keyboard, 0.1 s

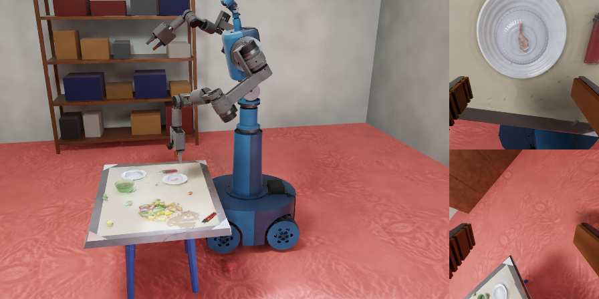R -447 254 2552, -78 63 -6, 35 51 78, 68. L -234 742 1909, 0 100 0, -35 0 94, 68. Base. Camera 865, 0 34 94, 100 0 0

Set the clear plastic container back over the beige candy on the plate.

L> a3 r5
